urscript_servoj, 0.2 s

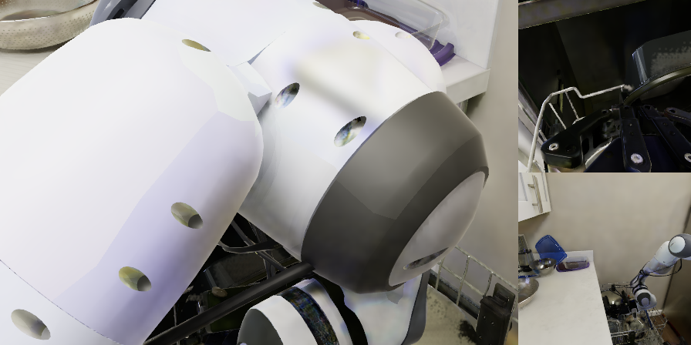R joints -5 54 20 -117 105 126 17, 499 337 -168, 20 93 -32, 95 -26 -17, 5. Camera 52 -270 568, 54 61 -57, 75 -66 0
servoj([-0.0941, 0.9399, 0.3470, -2.0340, 1.8261, 2.1997, 0.2946])
rq_move(241)

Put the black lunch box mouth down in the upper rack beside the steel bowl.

servoj([-0.0720, 0.9720, 0.3416, -2.0027, 1.8439, 2.2264, 0.2677])
rq_move(254)
